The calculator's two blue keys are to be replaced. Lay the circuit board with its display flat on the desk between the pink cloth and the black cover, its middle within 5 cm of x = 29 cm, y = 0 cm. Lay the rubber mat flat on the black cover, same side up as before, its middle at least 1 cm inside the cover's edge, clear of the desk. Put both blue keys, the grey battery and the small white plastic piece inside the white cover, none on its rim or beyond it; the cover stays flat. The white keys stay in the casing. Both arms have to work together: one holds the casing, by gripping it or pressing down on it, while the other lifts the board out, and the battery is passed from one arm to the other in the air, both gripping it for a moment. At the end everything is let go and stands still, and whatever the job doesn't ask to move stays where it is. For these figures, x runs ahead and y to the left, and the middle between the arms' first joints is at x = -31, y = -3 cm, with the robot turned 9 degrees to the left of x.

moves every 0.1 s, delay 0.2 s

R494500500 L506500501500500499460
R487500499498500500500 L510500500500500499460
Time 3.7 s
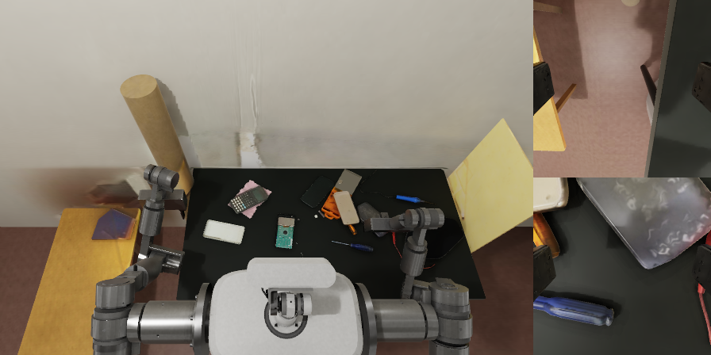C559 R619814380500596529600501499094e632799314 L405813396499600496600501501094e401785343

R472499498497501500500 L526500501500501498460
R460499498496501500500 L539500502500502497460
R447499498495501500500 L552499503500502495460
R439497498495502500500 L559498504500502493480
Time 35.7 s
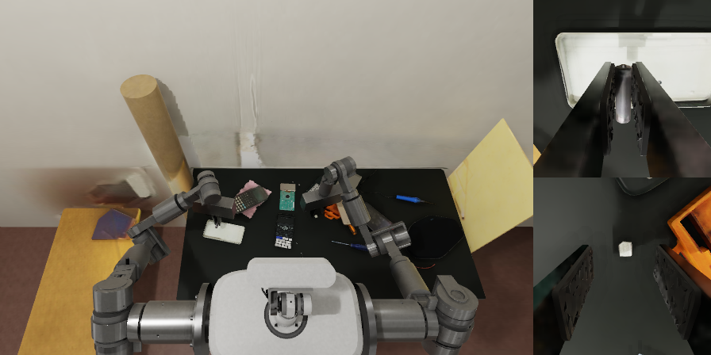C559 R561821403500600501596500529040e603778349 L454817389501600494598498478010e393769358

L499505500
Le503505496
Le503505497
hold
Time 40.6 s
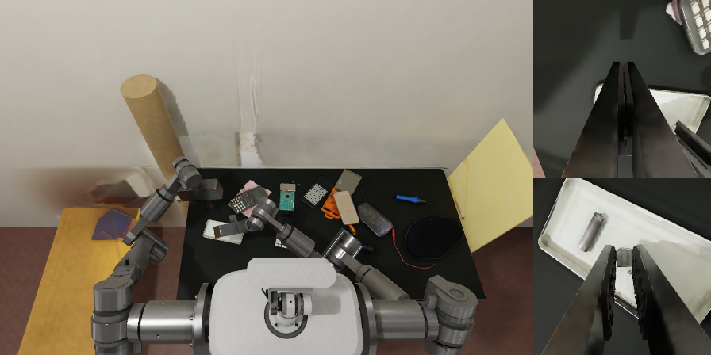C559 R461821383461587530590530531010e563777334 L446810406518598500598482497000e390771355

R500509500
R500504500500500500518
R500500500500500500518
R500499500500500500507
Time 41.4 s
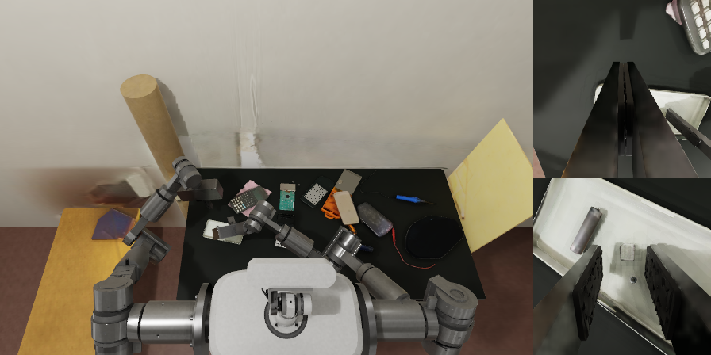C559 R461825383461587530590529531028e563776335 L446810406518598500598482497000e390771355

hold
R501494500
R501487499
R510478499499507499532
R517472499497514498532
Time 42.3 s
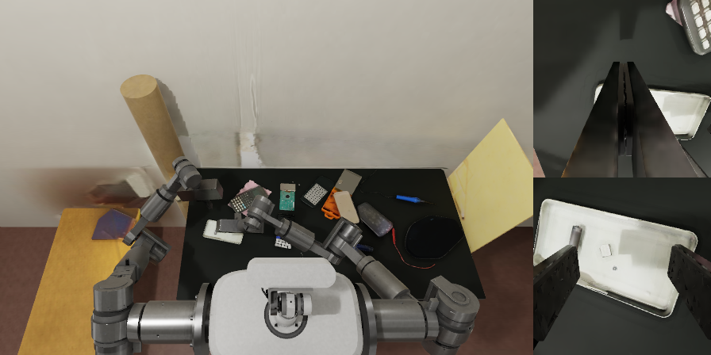C559 R472816382477591533596527494060e564767345 L446810406518598500598482497000e390771355

R538498504492535496500e501483512
R537498502491535497500
R536499501491535499500
R536499500491535501500
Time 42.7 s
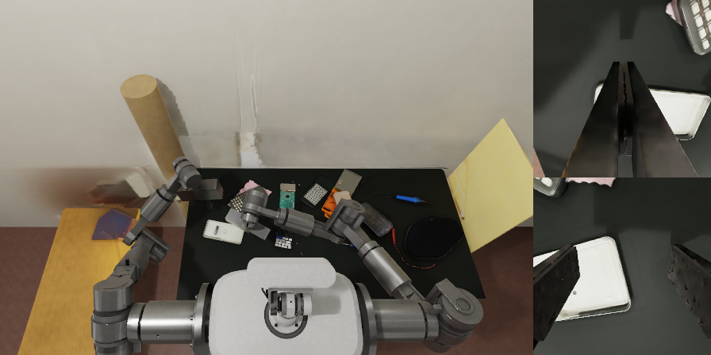C559 R488815383498596528581518444060e566756355 L446810406518598500598482497000e390771355

R537499501491535502500e506522489 L507500500502505500500
R537500501491535503500e508525486 L514500499504509501500
R536501499491536504500 L529501498509519501500
R536501499492535505500 L542501498513527500500
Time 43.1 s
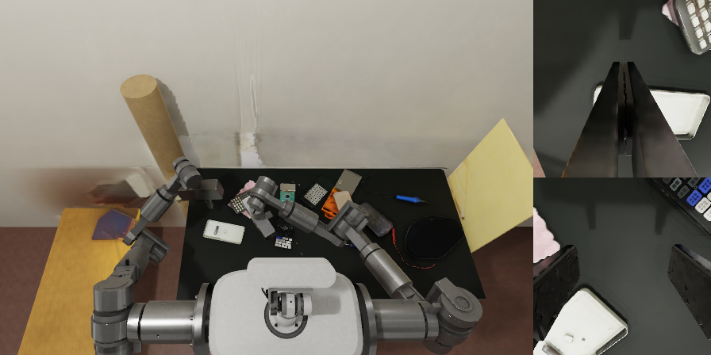C559 R503814384506599514540510409060e569761353 L448810406518598501598482491000e391772355

R534505500493532506500 L548501497515530498500
R532510501494529506500 L550501497516532497500
R520517500497517504500e512524485 L551502496515532495500
R508522500499506502500e503519483 L552501496514532493500
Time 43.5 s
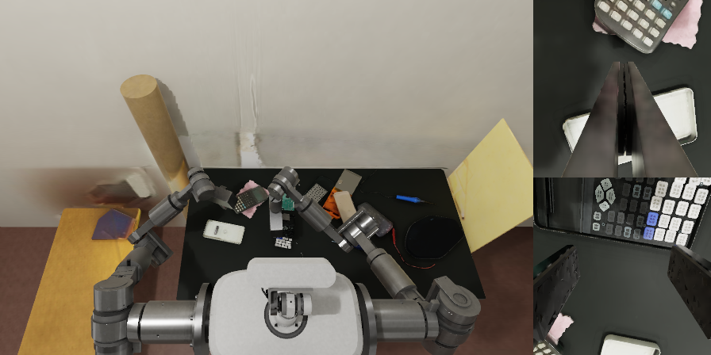C559 R517816384501600501491501400060e576769350 L467810405524596514583488446000e394773355

R501517498 L552501496513532491500e509512491
R501510499 L552501496512531489500e511514490
R500505499 L553502494509530487500
L552501495508530487500
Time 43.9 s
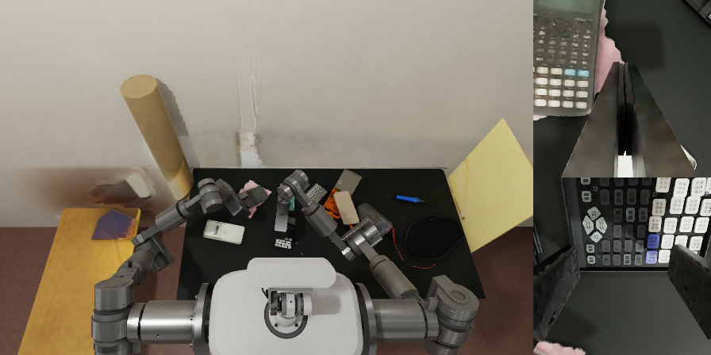C559 R519822384499600500486500401060e579775346 L490810403544588517546494411000e397776354

L552502495506530486500
L552503495504530485500
L545509496502523487500e527500504
L537516496500516491500e531502501
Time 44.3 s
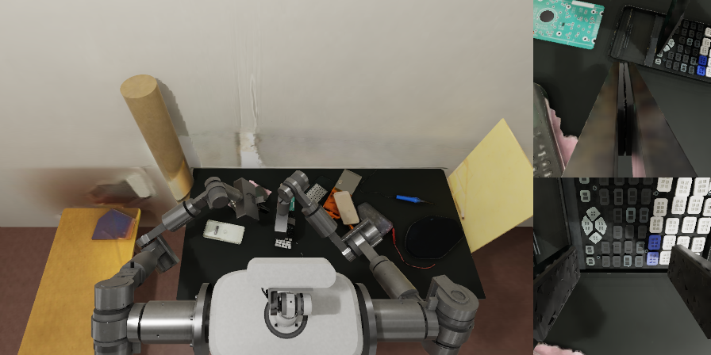C559 R519823383499600501486500401060e579775346 L512813400565576499500499400000e402777353

L525519496500508495500
L515520498
L508516499
L505510499
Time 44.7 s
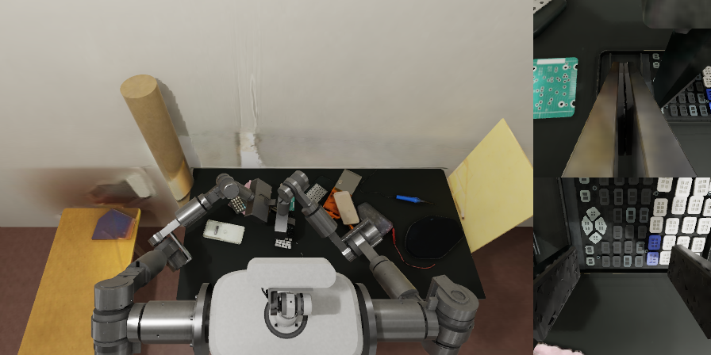C559 R519823383499600501486500401060e579775346 L523819400571570490486501401000e411777354

L503504499
hold
hold
hold
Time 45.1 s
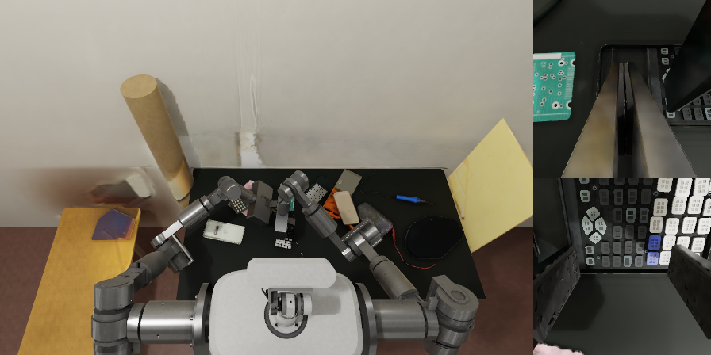C559 R519823383499600501486500401060e579775346 L524821400571570491486501401000e412778353

R500504501500500499480 L501506501
R500509502500500499480 L501510503
R499509501500500500494 L500510501
R499508500 L498509498
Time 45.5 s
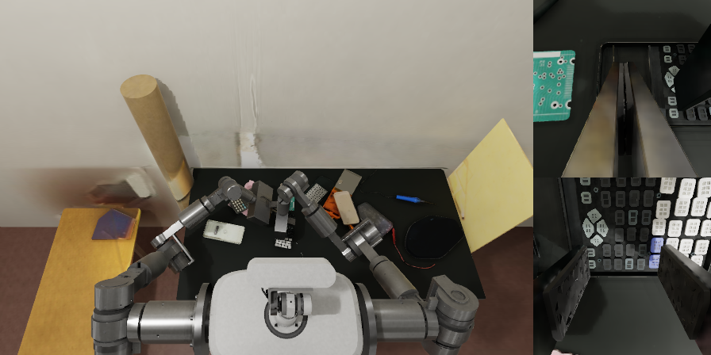C559 R520825384500600501486501401040e579776345 L524824400571570491486501401000e412778353

R500504500 L498508497
L498507497
L499503499
hold
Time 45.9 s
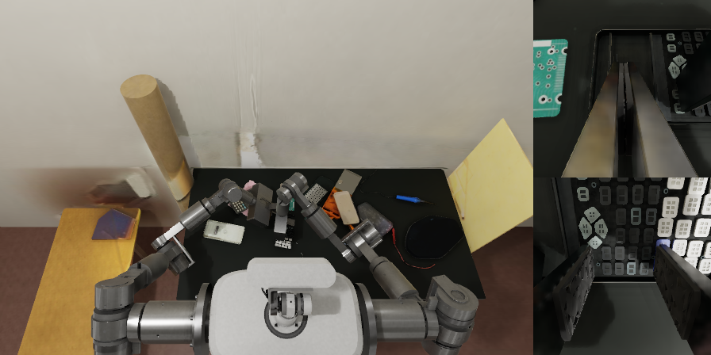C559 R519826384500600501486501401040e579776345 L524827399571569491486501401000e413779352

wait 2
R500502500
R500504500
R500504500
R500504500
R500502499500500500460
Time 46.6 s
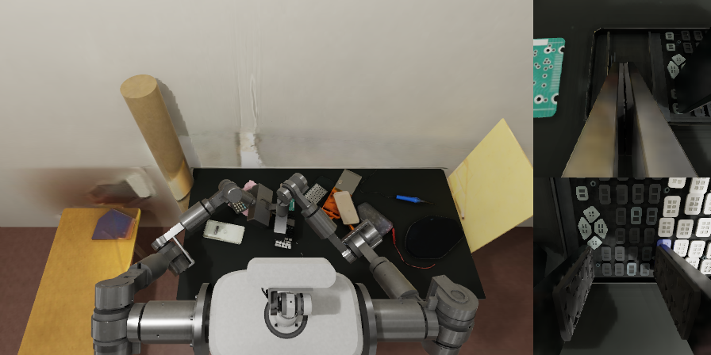C559 R519827384500600501485501401040e579777345 L524827399571569490486501401000e413780351

R500500500500500500460
R500500500500500500480
hold
hold
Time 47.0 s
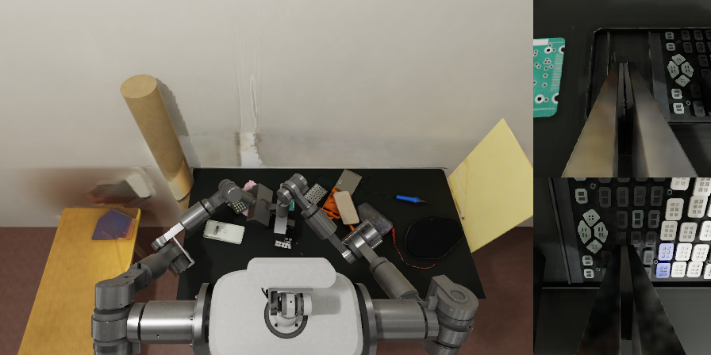C559 R519828384500600501485501401000e579777344 L524827399571569491486501401000e412780351

hold
R500496500
R500492500
R500492500500500500528
R500494500500500500528
R499497500500500500515
hold
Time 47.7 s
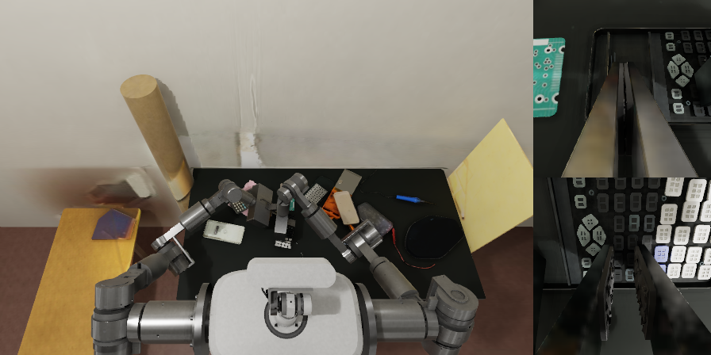C559 R520827384500600500485500401028e579777345 L524827399571569491486501401000e412780351

hold
hold
hold
R500503500500500500512 L499501499
R500506500500500500512 L499502499
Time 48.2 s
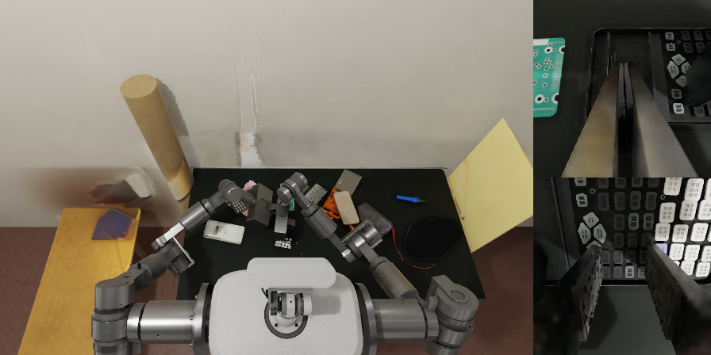C559 R520826384500600500485500401028e579776345 L524827399571569491486501401000e412780351

R501507500 L499502500
R500506501
R500505500
R500504500
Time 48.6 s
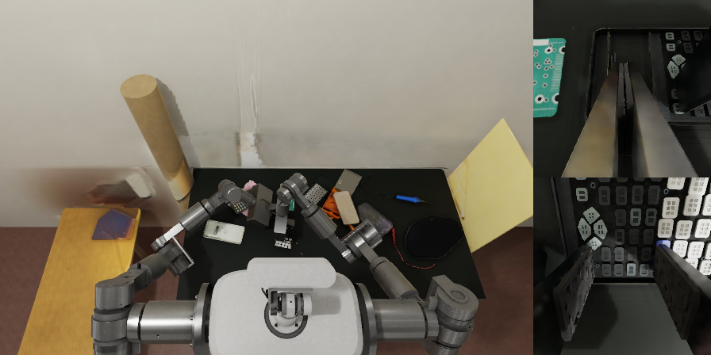C559 R519827384500600501485501401040e579777345 L524827399572569491486501401000e412780351

R500503500
hold
hold
hold
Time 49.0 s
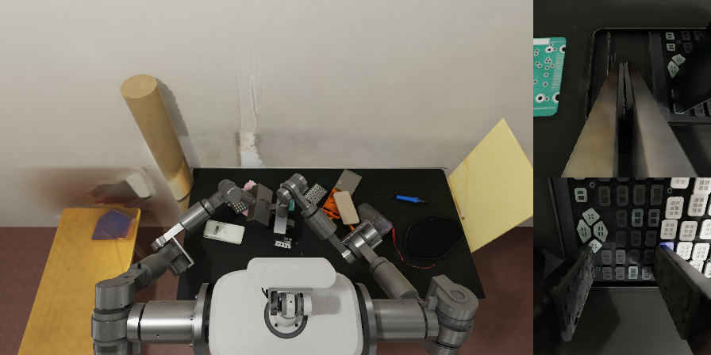C559 R519828384500600501485501401040e579777344 L524827400572569491487501401000e412780351

R500501500500499500460
R500501500500500500460
R500501499500500500479
R501501498
hold
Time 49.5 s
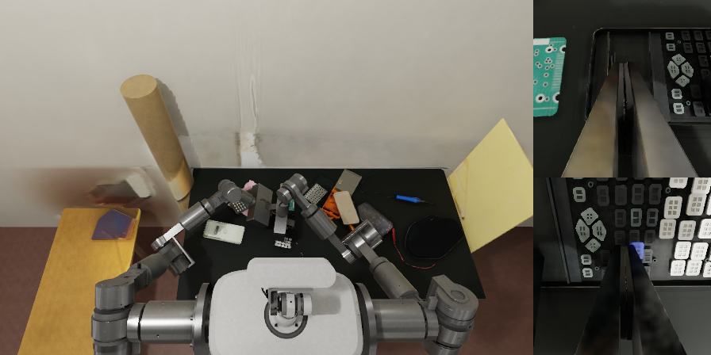C559 R519828384500600501485501401000e579777344 L524827400572569491486501401000e412780351

hold
R500496500
R500491500
R500491500500500500528
R500493500500500500528
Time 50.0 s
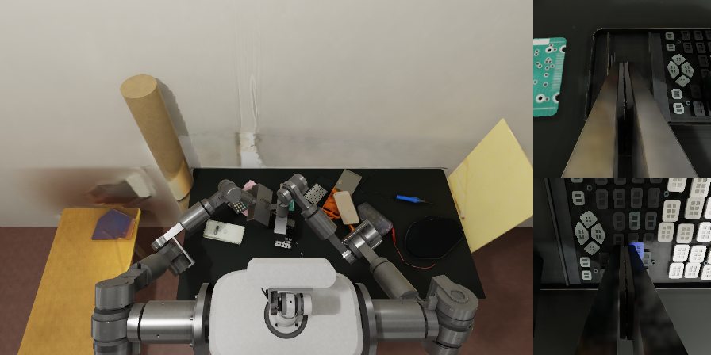C559 R520828384500600500485500401000e579777344 L524827400572569491486501401000e412780351

R500496500500500500516
hold
hold
hold
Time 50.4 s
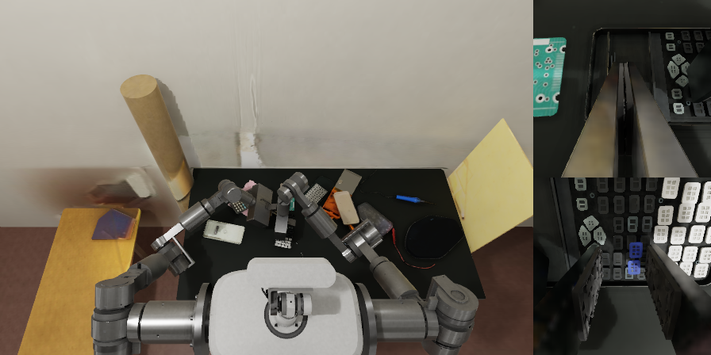C559 R520826384500600500485500401028e579777345 L524827400572569491486501401000e412780351

R499505498
R499509495
R499509496 L502495501
R500509499 L503491502
R500505500500500500478 L497479501
R500502500500500500478 L492469500
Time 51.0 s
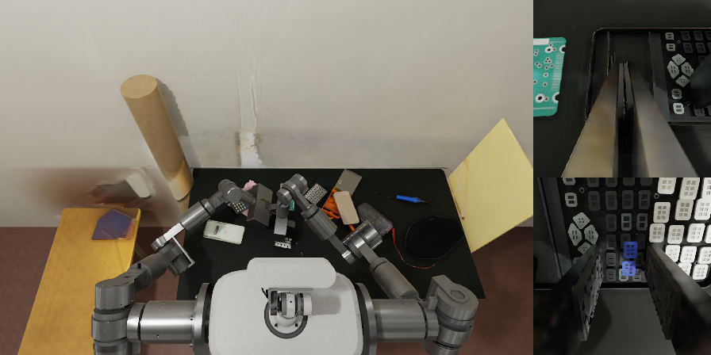C559 R519828383500600500485500401028e579777344 L524826400571569490486500401000e411779352

R500500500500500500495 L476470502499490505500
L461476504499480510500
L451488505498475514500
L446496504495471515500
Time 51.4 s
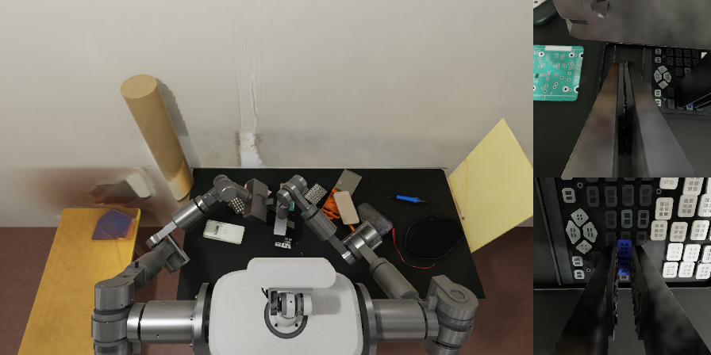C559 R519828383499600501485501401007e579778344 L515814401567574500502498400000e406778352

L445497505493469514500e496509490
L446497505492469513500e504507493
R500498500 L448497504490469512500
R501495500 L447496504488469511500
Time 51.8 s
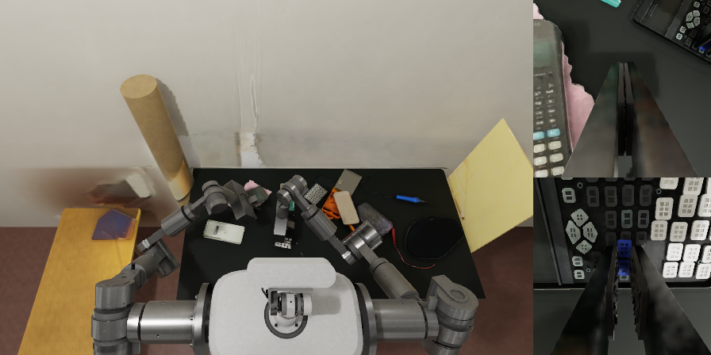C559 R519828383499600501485501401007e579778344 L491813402545588516546493412000e400780350

R500487500 L447496505487468509500
R500481500 L448495505486468507500
R491480502 L449495504485469505500
R483482503 L448496504485468503500
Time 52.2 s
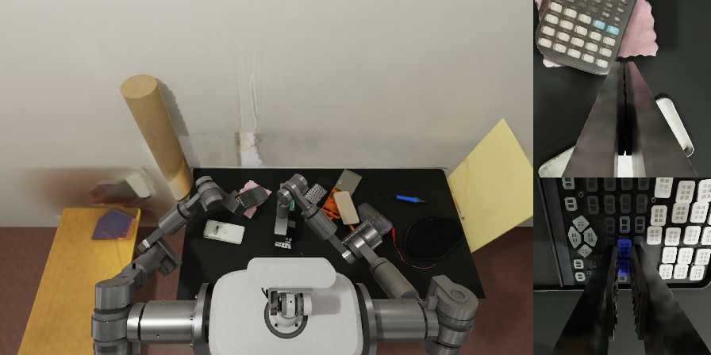C559 R520825383500600500485500401007e578776345 L468812404524596514583487446000e401779351

R483488502 L455496503487472501500
R487494502 L462496502488476499500
R493498501 L475497502492484499500e501499500
R498499500e494501496 L486499501495491499500e503501500
